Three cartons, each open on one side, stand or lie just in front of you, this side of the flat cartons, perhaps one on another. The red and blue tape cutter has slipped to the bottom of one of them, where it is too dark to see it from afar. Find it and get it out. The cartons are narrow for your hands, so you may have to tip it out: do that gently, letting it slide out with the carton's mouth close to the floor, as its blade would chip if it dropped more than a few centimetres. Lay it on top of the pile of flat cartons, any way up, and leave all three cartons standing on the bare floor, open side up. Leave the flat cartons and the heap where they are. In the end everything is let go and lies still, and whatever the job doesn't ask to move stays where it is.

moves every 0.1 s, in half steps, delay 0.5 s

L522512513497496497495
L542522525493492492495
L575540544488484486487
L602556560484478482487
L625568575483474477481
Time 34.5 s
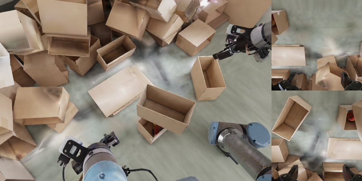C562 R596655380468587538423500436087 L465653278470587540420500440088

L642576586479470476483
L652580591479468473480
L659582593478468474482
L663584595477468473480
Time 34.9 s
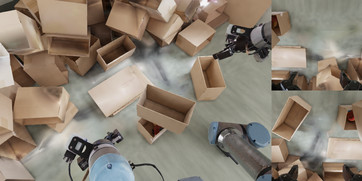C562 R596655380468587538423500436087 L471657282472589536423502436082

L664586596477468473482
L666586595477466473487
L666586595477466473489
L662584593478468471500
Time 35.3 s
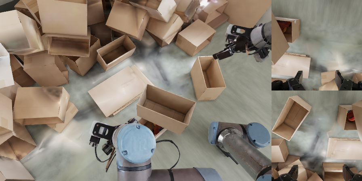C562 R596655380468587538423500436087 L488666292478594525432504427065

L657580592479468473500
L638572582482472476500
L622562572485476479500
L585544551487482485500
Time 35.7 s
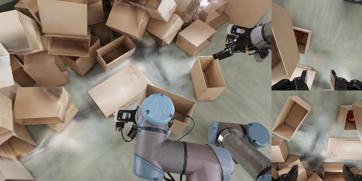C562 R596655380468587538423500436087 L510678306488599512445504417047

L556528534492488491500
L531514518495494494500
L516506510
L508502506
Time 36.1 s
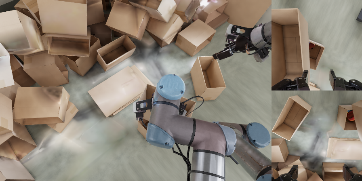C562 R596655380468587538423500436087 L525686315497600504454502411046

L504502505
hold
hold
hold
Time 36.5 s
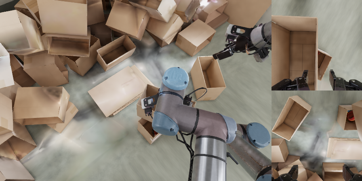C562 R596655380468587538423500436087 L532689318500600501459501409046

hold
hold
L500522500
L501546502
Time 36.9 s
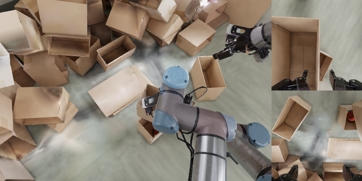C562 R596655380468587538423500436087 L532689319501600500459501409046

L503564500500500503500
L503574500
L503570500
L502564499
L502546499498500501460
L499530498498500501460
L499518498498500501460
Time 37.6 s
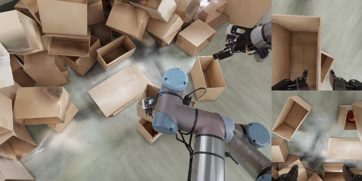C562 R596655380468587538423500436087 L533694319501600501459501409046

L499510498
L499506498500500500466
L500504497500500500481
L500504497500500500494
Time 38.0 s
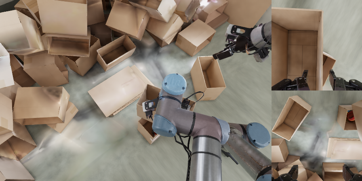C562 R596655380468587538423500436087 L533701319500600501459501409046

L502502499500500500494
hold
hold
hold
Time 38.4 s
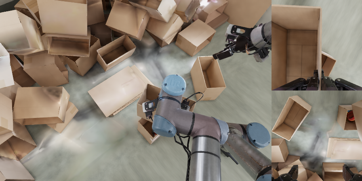C562 R596655380468587538423500436087 L533702319500600500459500409006

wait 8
L496472498
L493446495
L460442466500504500497
L430444439500508500497
L392460408500512500497
L368474386500514500497
L351486369500516500497
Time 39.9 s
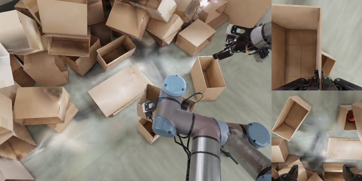C562 R596655380468587538423500436087 L533702319500600500459500409004

L345490362500518500497
L341492357500518500497
L339494356500518500497
L338496354500518500497
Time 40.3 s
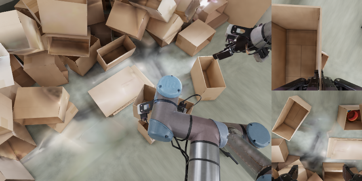C562 R596655380468587538423500436087 L524695311500600500456500410004

L338500354500518500497
L348532362500518500497
L357562370500516500497
L381608392500514500497
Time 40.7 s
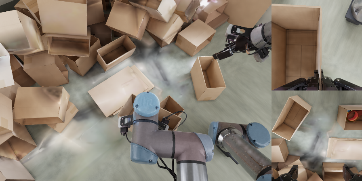C562 R596655380468587538423500436087 L504694295500600500449500414004

L402644410500512500497
L421670426500510500497
L433688437500508500497
L441692443500506500497
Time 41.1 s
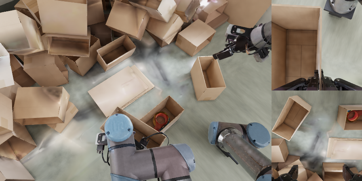C562 R596655380468587538423500436087 L485696278500600500443500418004

L444692447
L455672457500504500497
L463652463
L475620474
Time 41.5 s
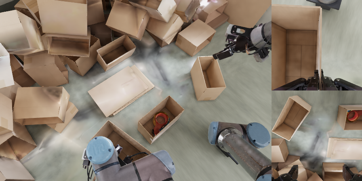C562 R596655380468587538423500436087 L473714268500600500439500421004

L486594483
L492562491
L496538495
L497520497
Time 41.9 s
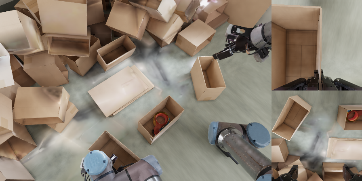C562 R596655380468587538423500436087 L467736262500600500437500422004

L499510498
hold
hold
hold
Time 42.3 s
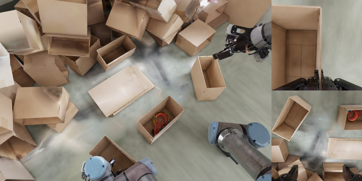C562 R596655380468587538423500436087 L465747260500600500437500422004

hold
hold
R489518496490508501500 L498498501500502500540
R479536491480516501500 L500498500500502500540
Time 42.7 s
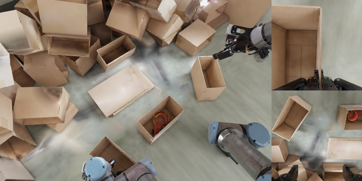C562 R596655380468587538423500436087 L465749260500600500437500422004

R462564483463528503491 L498468501500502500540
R449586478450538503491 L498438501500500500540
R436608471439546505485 L500404503501500502531
R427620467430552505485 L500380503501500502516
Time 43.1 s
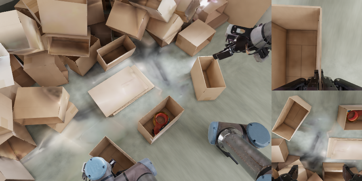C562 R596655380468587538423500437087 L465749260500600500437500422004

R422628464426554506484 L500358513508504506512
R419632464423556505487 L501340520513508512511
R418634462421558507485 L502324530518512518520
R416634461420558505487 L502310536524514522519
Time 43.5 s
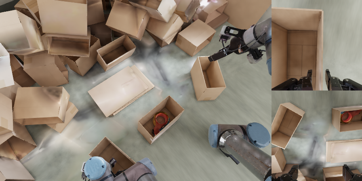C562 R591663378471592527416489447081 L465744260500600500436500423043

R416634461420558505486 L501302541526516525522
R415634462420558505488 L501298544528516526520
R415634462420558505486 L501296544528516526522
R415632462420560505487 L502294546528516526520
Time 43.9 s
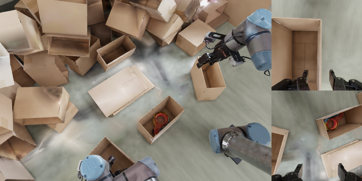C562 R581678374472596504407474474067 L465727262497600503435500424052

R415632462420560505490 L502294546528516526516
R415632462420560505492 L502292546528516526513
R415632465421558507500 L502298543528516526506
R415630465421558507500 L502304543528516526500
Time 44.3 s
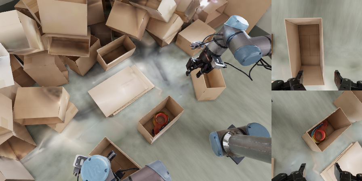C562 R571694370467592480406468507055 L465703267487598515430501429072

R418626465421558507500 L503328537525514523500
R419622467424556507500 L502348533521512519500
R428608472431550506500 L501394523515510514500
R437596475441544505500 L502430514509506508500
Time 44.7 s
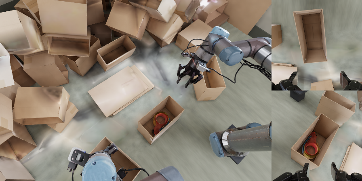C562 R561710366457581460412473540046 L465678273478594527425501434087

R456568482459530504500 L501462507505504506500
R472544489473520502500 L501480504
R486524493484510500500 L501492502
R495512497492506499500 L501496502
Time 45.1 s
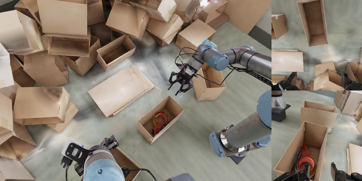C562 R551725362444565448426488566046 L465658277471588537421501438088

R497506497
hold
hold
hold
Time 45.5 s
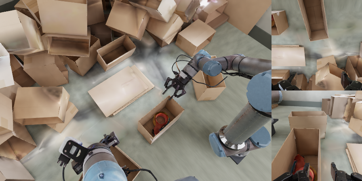C562 R546733360437555446434499575046 L465654278470587540420500440088

hold
hold
hold
R484520487
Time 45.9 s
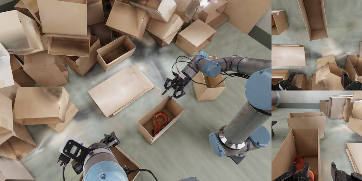C562 R545734359436554446435501576046 L465653278470586540420500440088

R469540474
R457556463
R449564456
R454558458
R457552463
R469536474500500500460
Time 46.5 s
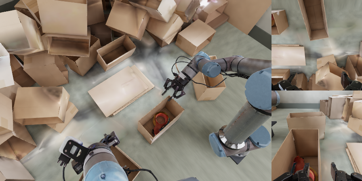C562 R545735359436554446436501576046 L465653278469586540420500440088

R480524483500500500460
R489514491500500500460
R495506494
R497504497500500500466
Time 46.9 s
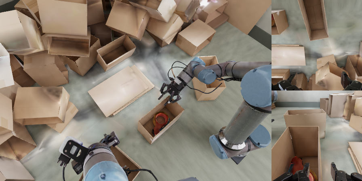C562 R539742354436554446435501576046 L465653278470586540420500440088

R499502498500500500481
R499500498500500500494
R499500498500500500494
hold
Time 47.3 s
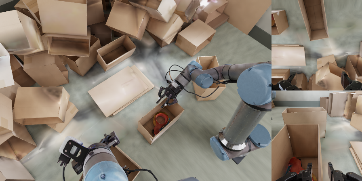C562 R537745352436555446436500576012 L465653278470586540420500440088

hold
hold
hold
hold
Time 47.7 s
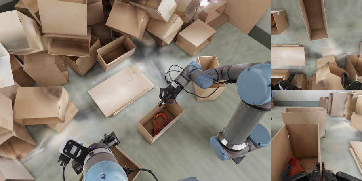C562 R536745352436555446436500577003 L465653278470586540420500440088

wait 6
R499474498504494505497
R497448497507488508497
R493434495517472517497
R490428495524458525497
R491434492529448533497
R492440491531442539497
R497448490531438542497
R499454490529436546497
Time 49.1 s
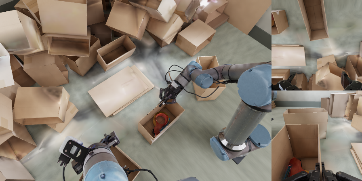C562 R536742351437554444433498574003 L465653278470587540420500440088

R503460492526436549497
R506466495522434550497
R510472499519434553497
R513478502516434552497
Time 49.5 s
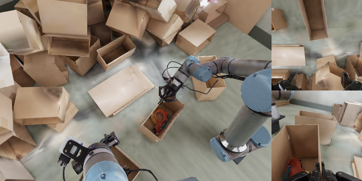C562 R535735350442553437420480557003 L465653278470587540420500440088

R515484505511436553497
R518490508507436554497
R519496513503436556497
R518500518500434555497
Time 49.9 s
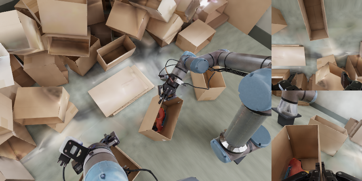C562 R536730349451549428414459530003 L465653278470587540420500440088

R517506523496434556497
R518512527493434556497
R516518531489436554497
R514524535485436553497
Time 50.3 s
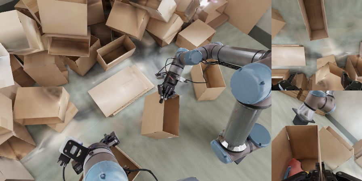C562 R538728349462543418421439505003 L465653278470587540420500440088

R511530538480436551497
R508534540478436551497
R505536540478440545497
R503536537477446541497
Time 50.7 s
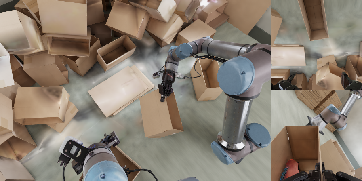C562 R541730352479533408441421485003 L465653278470587540420500440088

R501528528482460528497
R500518518489474518497
R499510511492486509497
R500506506497494505497
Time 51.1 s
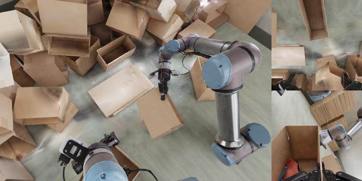C562 R542733356497524403461410479003 L465653278470587540420500440088

R498504504
hold
hold
hold
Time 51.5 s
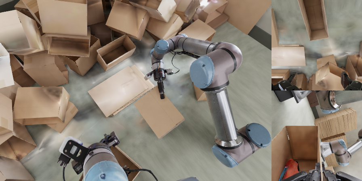C562 R542736359510517402474405481003 L465653278470587540420500440088

hold
hold
hold
R511512507492500509497
